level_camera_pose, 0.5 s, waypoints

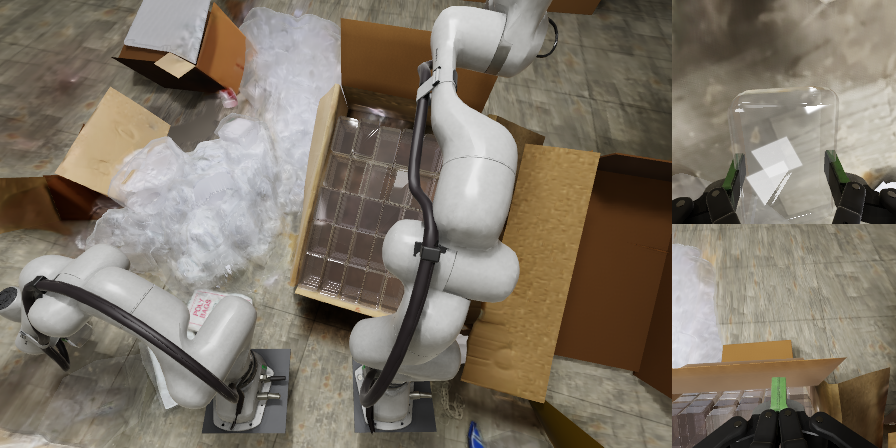R 377 461 851, 19 66 73, 96 2 -27, 0. L -924 1308 363, -4 100 2, 52 0 85, 73. Camera 1380, 2 84 54, 100 -2 0
R594615463519566573596502473000 L269827341496600502552500585073

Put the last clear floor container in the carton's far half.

R594615463519565573596502473000 L274814339500600500552500585045
